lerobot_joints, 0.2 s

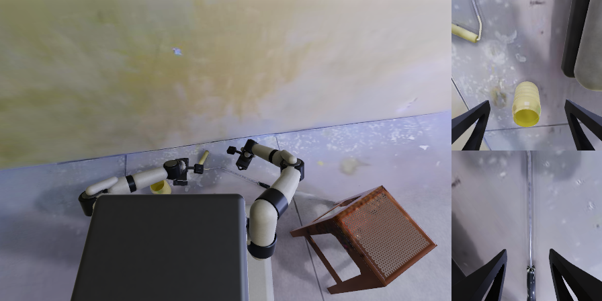R joints -61 29 -84 -75 44 44 -32, 421 -120 138, -8 20 -98, 89 -43 -16, 48. L joints -54 74 -74 -142 -6 58 -57, 305 183 277, 2 0 -100, -100 -2 -2, 89. Camera -126 -40 1387, 46 1 -89, 0 -100 -1
{"right_j1.pos": -60.7, "right_j2.pos": 28.9, "right_j3.pos": -84.4, "right_j4.pos": -74.8, "right_j5.pos": 43.9, "right_j6.pos": 44.0, "right_j7.pos": -32.2, "right_grip.pos": 54, "left_j1.pos": -54.1, "left_j2.pos": 74.3, "left_j3.pos": -73.9, "left_j4.pos": -142.3, "left_j5.pos": -5.7, "left_j6.pos": 58.4, "left_j7.pos": -56.6, "left_grip.pos": 99}

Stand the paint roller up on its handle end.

{"right_j1.pos": -60.4, "right_j2.pos": 28.6, "right_j3.pos": -84.3, "right_j4.pos": -74.6, "right_j5.pos": 43.9, "right_j6.pos": 43.8, "right_j7.pos": -31.9, "right_grip.pos": 52, "left_j1.pos": -54.1, "left_j2.pos": 74.3, "left_j3.pos": -73.9, "left_j4.pos": -142.3, "left_j5.pos": -5.7, "left_j6.pos": 58.4, "left_j7.pos": -56.6, "left_grip.pos": 99}
